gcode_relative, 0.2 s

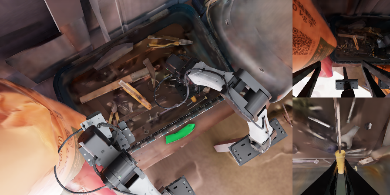R 285 -96 743, -17 1 -99, -4 -100 0, 17. L 281 248 1087, 46 -1 -89, 0 -100 1, 98. Camera 164 174 2222, 13 -8 -99, -52 -85 0

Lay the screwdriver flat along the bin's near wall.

T1 G91 G1 X0.4 Y-0.2 Z-0.4 A0.0 B0.0 C0.0 S0.0
